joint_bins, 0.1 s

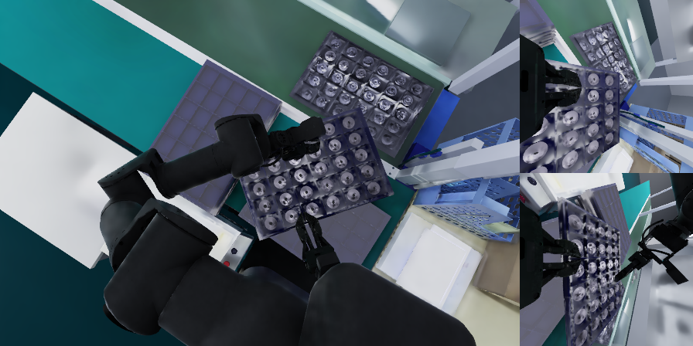R joints 7 -48 70 -124 -19 12 -29, 183 30 138, 58 62 -53, 73 -68 -1, 6. L joints 2 38 -23 -125 29 58 -3, 398 115 141, 51 -43 -75, -64 -77 0, 5. Camera 139 158 1024, 10 6 -99, 53 -85 0

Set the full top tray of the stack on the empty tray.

133 124 128 128 131 122 122 0 124 124 121 128 126 130 129 0
